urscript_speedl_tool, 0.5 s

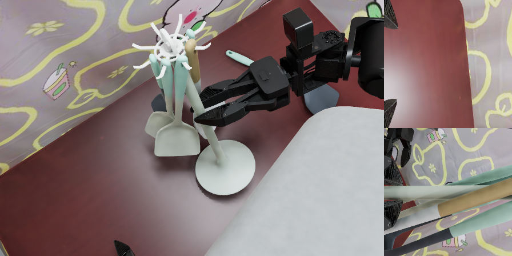R 12 625 221, -92 14 -36, -30 33 90, 20. L -204 793 -18, -38 60 70, 89 2 46, 92. Camera 874, 0 96 29, 100 0 0

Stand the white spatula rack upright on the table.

speedl(in_tool([0.004, 0.013, -0.015, -0.63, 0.26, -0.14]), a=5) # right
rq_move(255) # right
speedl(in_tool([0.000, 0.000, 0.000, 0.00, 0.00, 0.00]), a=5) # left
rq_move(0) # left
